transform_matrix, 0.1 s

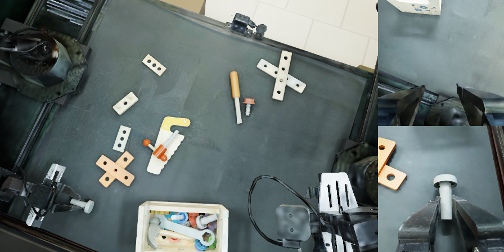R 319 -234 24, 3 80 -60, 99 7 13, 13. L 132 266 209, 3 -8 -100, -93 -38 1, 47. Camera 153 18 779, -17 -7 -98, -35 94 0
right matrix: -0.143 0.989 0.026 0.319 0.600 0.066 0.798 -0.234 0.787 0.130 -0.603 0.024; gripper: 0.013
left matrix: 0.377 -0.926 0.025 0.132 -0.922 -0.378 -0.082 0.266 0.085 0.007 -0.996 0.209; gripper: 0.047

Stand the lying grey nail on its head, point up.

right matrix: -0.311 0.950 0.024 0.325 0.656 0.196 0.729 -0.223 0.688 0.243 -0.684 0.039; gripper: 0.000
left matrix: 0.377 -0.926 0.024 0.132 -0.922 -0.378 -0.081 0.266 0.084 0.008 -0.996 0.208; gripper: 0.048
